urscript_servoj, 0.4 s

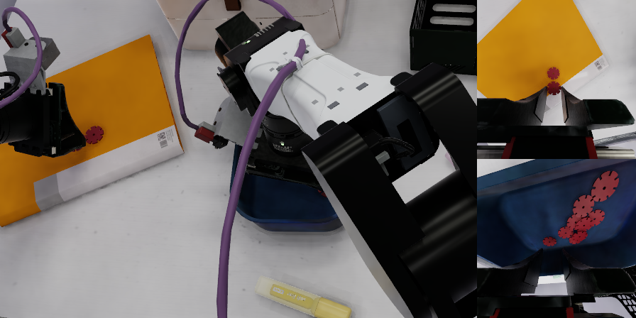R joints 38 119 90 -56 -3 -43, 317 -78 36, 3 9 -100, 99 -16 1, 41. L joints 4 88 51 -16 12 12, 360 301 66, 59 -17 -79, -22 -97 5, 30. Camera 4 -194 689, 43 31 -85, 14 -95 -27
servoj([0.6664, 2.0846, 1.5789, -0.9706, -0.0578, -0.7439]) # right
rq_move(127) # right
servoj([0.0730, 1.5442, 0.8893, -0.2827, 0.2173, 0.2053]) # left
rq_move(161) # left

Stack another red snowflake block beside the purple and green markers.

servoj([0.6755, 2.0910, 1.5736, -0.9623, -0.0771, -0.7502]) # right
rq_move(130) # right
servoj([0.0744, 1.5331, 0.8818, -0.2685, 0.2252, 0.2029]) # left
rq_move(195) # left
